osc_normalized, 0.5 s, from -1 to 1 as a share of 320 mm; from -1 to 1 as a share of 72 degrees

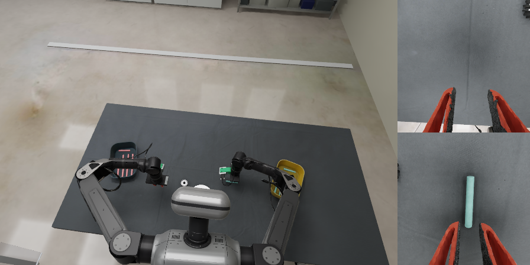R 465 -181 68, 0 0 -100, 100 0 0, 19. L 338 228 167, 0 1 -100, -2 -100 -1, 30. Camera -107 -3 1363, 56 4 -83, 9 -100 2

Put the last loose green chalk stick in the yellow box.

[0.003, -0.011, -0.099, 0.001, 0.001, -0.015, 0.39, 0.000, 0.000, 0.000, 0.000, 0.000, 0.000, 0.38]
